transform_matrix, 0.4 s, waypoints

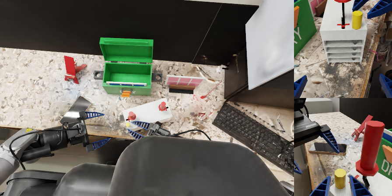R 207 83 135, 35 91 -24, 93 -36 0, 26. L 201 206 92, 34 -84 -41, -93 -38 1, 102. Camera 125 17 914, 26 2 -97, 8 -100 0
right matrix: 0.088 0.934 0.346 0.207 0.220 -0.357 0.908 0.083 0.971 -0.004 -0.237 0.135; gripper: 0.026
left matrix: 0.161 -0.927 0.340 0.201 -0.382 -0.376 -0.844 0.206 0.910 0.006 -0.415 0.092; gripper: 0.102

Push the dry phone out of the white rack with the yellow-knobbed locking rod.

right matrix: 0.089 0.934 0.346 0.212 0.222 -0.358 0.907 0.095 0.971 -0.004 -0.239 0.131
left matrix: 0.160 -0.926 0.341 0.201 -0.381 -0.377 -0.844 0.206 0.910 0.005 -0.414 0.092
